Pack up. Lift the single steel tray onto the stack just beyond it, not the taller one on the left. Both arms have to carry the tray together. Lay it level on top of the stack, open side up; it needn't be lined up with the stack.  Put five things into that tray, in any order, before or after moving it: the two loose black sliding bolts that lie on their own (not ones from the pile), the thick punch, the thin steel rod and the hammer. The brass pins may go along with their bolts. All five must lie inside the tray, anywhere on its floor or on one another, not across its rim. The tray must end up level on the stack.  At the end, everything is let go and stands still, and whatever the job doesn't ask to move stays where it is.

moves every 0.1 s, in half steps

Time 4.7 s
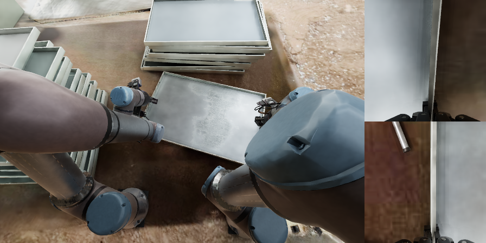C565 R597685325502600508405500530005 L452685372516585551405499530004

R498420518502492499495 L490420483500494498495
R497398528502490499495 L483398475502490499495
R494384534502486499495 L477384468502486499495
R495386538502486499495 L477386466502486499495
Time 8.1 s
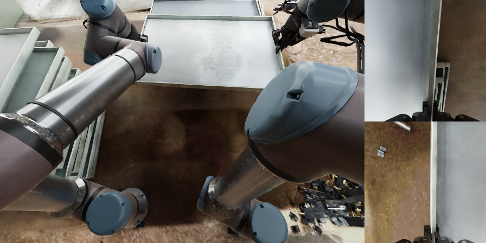C565 R600621391501599510401500510005 L449622406505584554400500510004

R510506648498514500495 L521506723498514500495
R509510638498516500495 L521512723500516500495
R506512631498518500495 L522514721500518500495
R504516622500518500495 L524516719500520500495
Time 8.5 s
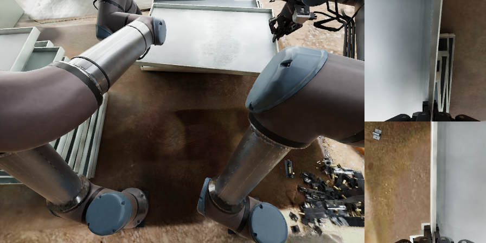C565 R601622408501600509401500516005 L451623433509584553401500516004

R503516616500520500495 L525518716500520500495
R501518607500520500495 L525520707500520500495
R499518600500520500495 L525520699500520500495
R497520592500518500495 L522522684500518500495
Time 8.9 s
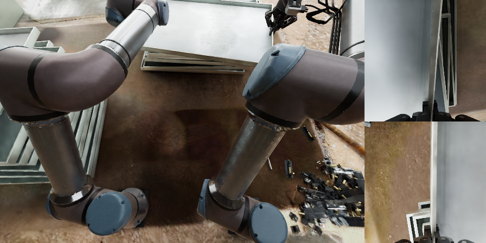C565 R602624420502600509403500523005 L454625456512584552403500523004

R496520585500518500495 L521522671500518500495
R496524579500514500495 L516524652500514500495
R495526575500512500495 L513526635500512500495
R495532563500508500495 L509530603500510500495
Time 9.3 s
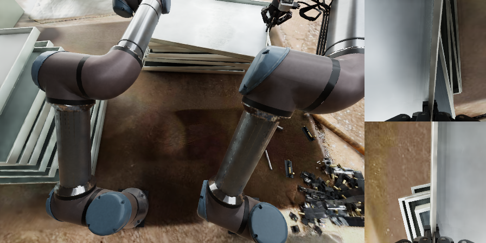C565 R601627431503600509405500530005 L457629478516584551405500530004

R496536551500506500495 L504536577500506500495
R496536534 L501534548
R499534522 L500534527
R499530512 L499528514
